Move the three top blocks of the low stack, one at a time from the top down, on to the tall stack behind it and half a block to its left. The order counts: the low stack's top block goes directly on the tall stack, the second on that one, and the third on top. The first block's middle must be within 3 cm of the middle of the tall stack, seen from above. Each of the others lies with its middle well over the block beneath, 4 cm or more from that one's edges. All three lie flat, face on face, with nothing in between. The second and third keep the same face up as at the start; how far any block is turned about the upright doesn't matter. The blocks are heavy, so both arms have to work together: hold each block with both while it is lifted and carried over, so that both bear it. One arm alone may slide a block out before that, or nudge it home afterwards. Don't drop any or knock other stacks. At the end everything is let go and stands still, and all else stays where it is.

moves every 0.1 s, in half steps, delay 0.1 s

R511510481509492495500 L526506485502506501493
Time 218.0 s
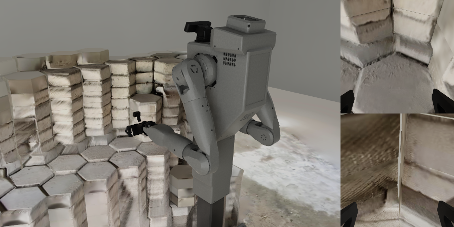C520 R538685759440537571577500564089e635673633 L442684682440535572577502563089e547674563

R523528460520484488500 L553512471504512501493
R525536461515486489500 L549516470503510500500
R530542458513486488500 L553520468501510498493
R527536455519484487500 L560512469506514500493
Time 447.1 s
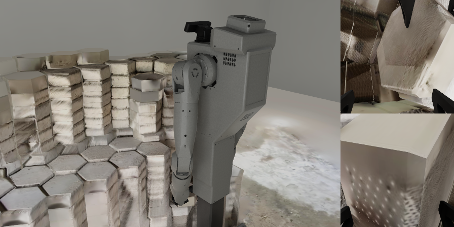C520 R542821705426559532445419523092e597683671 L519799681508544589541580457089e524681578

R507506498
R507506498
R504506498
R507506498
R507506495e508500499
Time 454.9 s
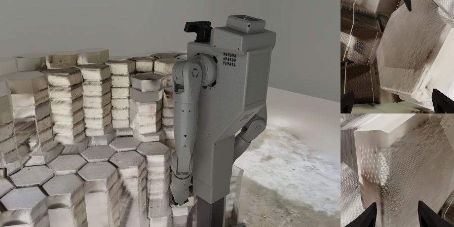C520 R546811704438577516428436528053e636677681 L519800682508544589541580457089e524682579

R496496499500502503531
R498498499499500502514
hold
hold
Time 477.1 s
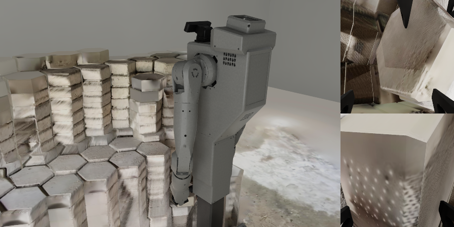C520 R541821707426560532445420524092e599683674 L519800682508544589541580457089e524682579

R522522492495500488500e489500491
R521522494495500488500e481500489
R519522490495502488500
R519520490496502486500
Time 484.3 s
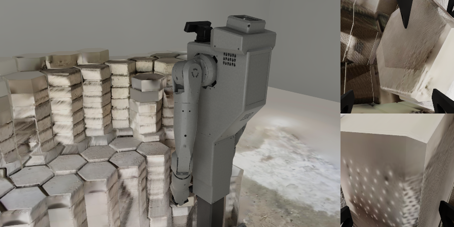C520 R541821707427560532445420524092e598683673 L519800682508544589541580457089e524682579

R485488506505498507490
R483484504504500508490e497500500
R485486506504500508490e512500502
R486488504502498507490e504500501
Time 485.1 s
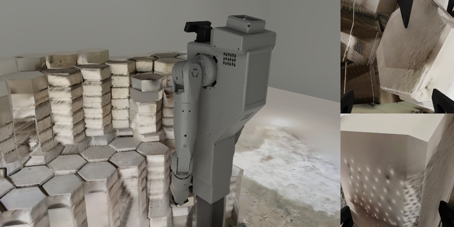C520 R541821706426559532446420524092e598683673 L519800682508544589541580457089e524682579

R487490503503498505490e494500495
R489490504503500505490e486500491
R487490500502502507490
R490492499
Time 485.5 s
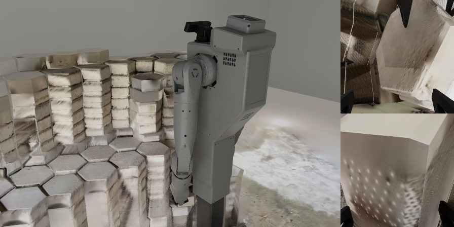C520 R542821707426559533445420523091e597683673 L519800682508544589541580457089e524682579

R493492502e504500498
R493492502e511500499
R493492505
R495492506
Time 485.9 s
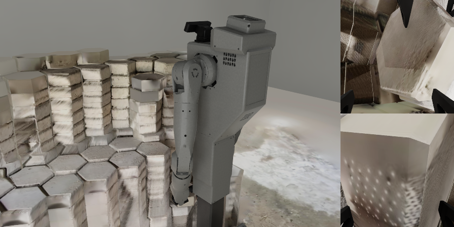C520 R542821707426559533446419523091e597683673 L519800682508544589541580457089e524682579

R495494506
R495494503
R493494505
R495496503
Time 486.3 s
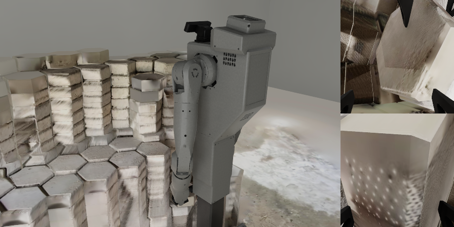C520 R542821707426559532446419523091e597683673 L519800682508544589541580457089e524682579

R495496503
R493496505e507500498
R495496503e508500499
R495496506
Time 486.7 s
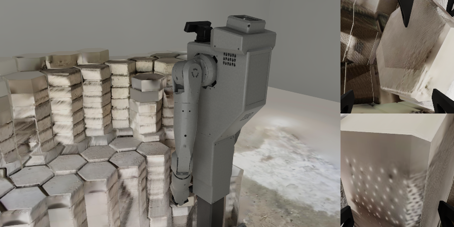C520 R542821706426559532446419523090e597683673 L519800682508544589541580457089e524682579

R494496508
R494496508
R495496506e507500498
R495496503e507500498
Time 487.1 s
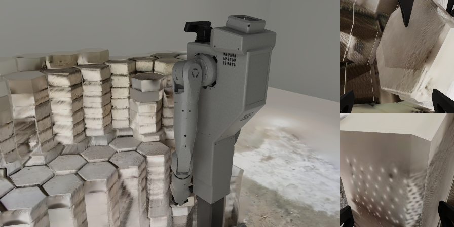C520 R542821706426559532446419523090e597683673 L519800682508544589541580457089e524682579

R496496505
R495496503
R495496503
R496498502
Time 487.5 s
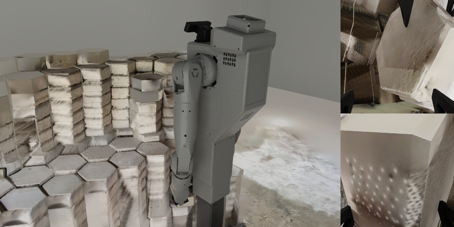C520 R542821707425559532446419523090e597683674 L519800682508544589541580457089e524682579

R496498502e501500493
R496498502
R496498502
R496498502
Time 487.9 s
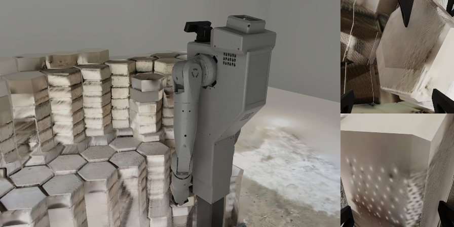C520 R542821707425559532446419523090e597683673 L519800682508544589541580457089e524682579

R496498502e507500495
R496498502e508500496
R496498502
R496498507
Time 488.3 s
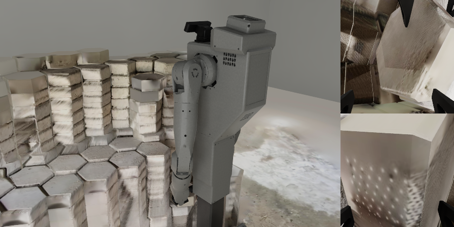C520 R542821706426559532446419523090e597683673 L519800682508544589541580457089e524682579

R497498503
R497498503
R497498503
R496498502
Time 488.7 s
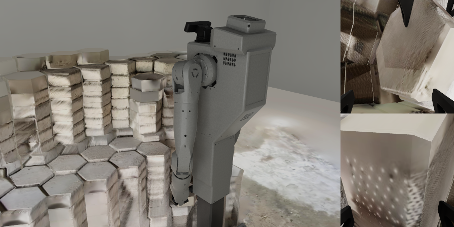C520 R542821707426559532446419523090e597683673 L519800682508544589541580457089e524682579

R496496502
R496492502502500504490
R496490502
R496486502503500505490e542500528
R497484503502498507490
R496484502504500508460
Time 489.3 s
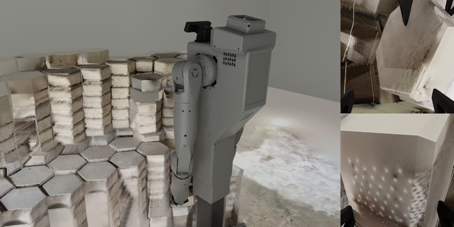C520 R542820707425557533447418522088e603683677 L519800682508544589541580457089e524682579

R494484498502500507460
R491484495502500507460
R491484495501498508460
R491484495502498507490
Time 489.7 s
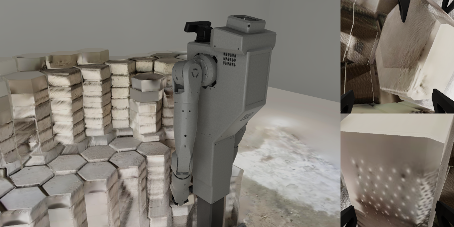C520 R543818708424556534448417521084e607682679 L519800682508544589541580457089e524682579

R491484495500500506490
R491484495499500507490
R491490495
R491490495
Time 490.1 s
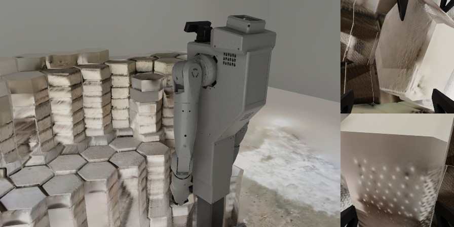C520 R543817708424555534449416521083e609682681 L519800682508544589541580457089e524682579

R490490494
R491492495
R491492495
R491492495
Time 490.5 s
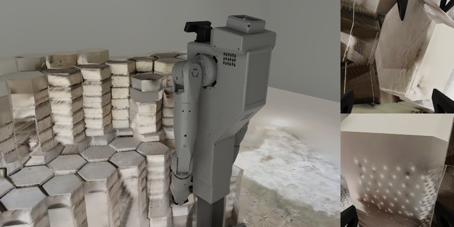C520 R543817708423555534449416521082e610682681 L519800682508544589541580457089e524682579

R490492494
R490492494
R491492495
R491492495
R490492494
R490492494
R491492495
R490490494
R490486494
R490482497500498503490
R490478497
R487474497499498502490
R487472497
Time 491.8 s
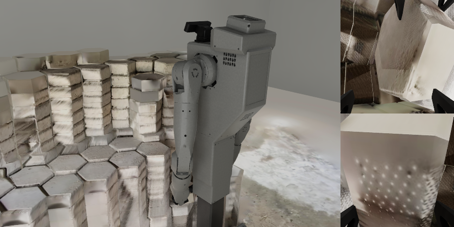C520 R543815708424556534448417521081e615681684 L519800682508544589541580457089e524682579

R486472498497496500490
R484470497497496500490
R483470499496494499490
R482468500496494499490
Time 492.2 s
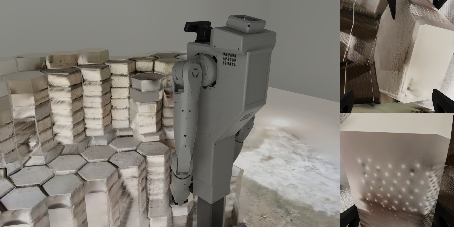C520 R542812708426559532445419523080e622679690 L519800682508544589541580457089e524682579

R482468500496494499490
R479466500496494499490
R479468500496492499490
R477468502496492499490
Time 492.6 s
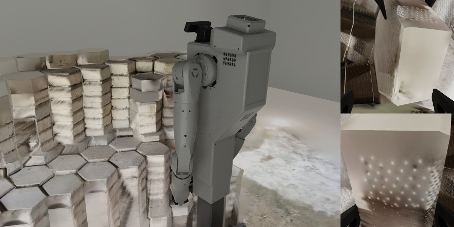C520 R540808709428563529442422524078e627676696 L519800682508544589541580457089e524682579

R477468502496492499490e523488519
R477468502496492499490e521488518
R477468502494492500490
R477470502494494500490
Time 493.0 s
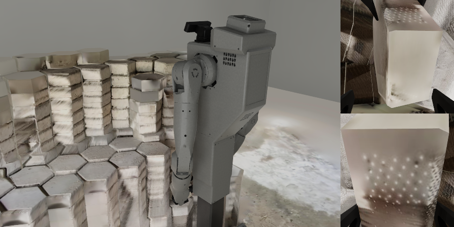C520 R539805709430567524438426525077e630674701 L519800682508544589541580457089e524682579

R477472502494494500490
R477474502496494502490
R477476502496494502490
R477476502496494502490
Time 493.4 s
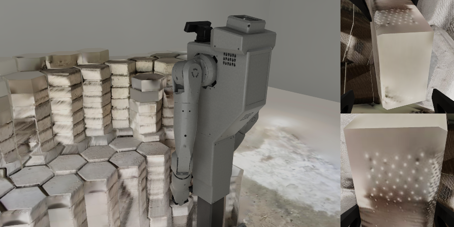C520 R537803710431569520436428526077e632673704 L519800682508544589541580457089e524682579

R479478500496494502490
R480478502497494503490
R482480500
R482484500
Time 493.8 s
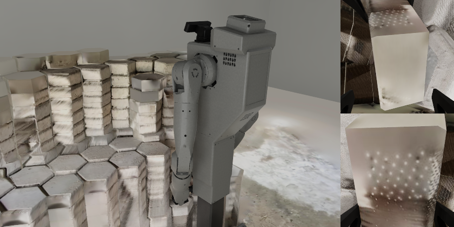C520 R537802710431571517434430526076e632672706 L519800682508544589541580457089e524682579

R483484499
R484486500
R484486500
R483484499
R483486499
R484486500
R484488500
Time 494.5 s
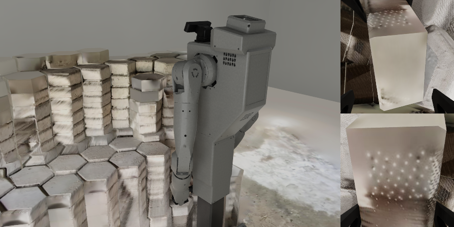C520 R536801710431571517434430526076e633671707 L519800682508544589541580457089e524682579

R486488498
R486488498
R484488500
R487490500
R487490500
R487490500
R488490498
R488492498
R488492498
R488492498
R487492500
R488492498
R490494499
R490494499
R490494499
R491494498
R491494498
R490494499
R493496499
R493496499
R493496499
R493496499
R493496499
R493496499
R494496498
R496498499
R493496499
